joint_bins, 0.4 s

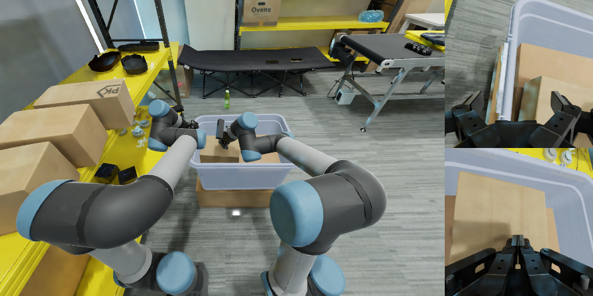R joints -166 -78 105 -150 -73 -72, 579 109 569, 43 41 -80, 89 -9 44, 1. L joints -186 -87 107 -141 -100 -19, 606 282 606, 48 -22 -85, 11 -95 30, 85. Camera -120 77 1240, 69 3 -72, 2 -100 -2

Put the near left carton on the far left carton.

76 113 170 91 187 79 0 101 125 135 121 142 105 255
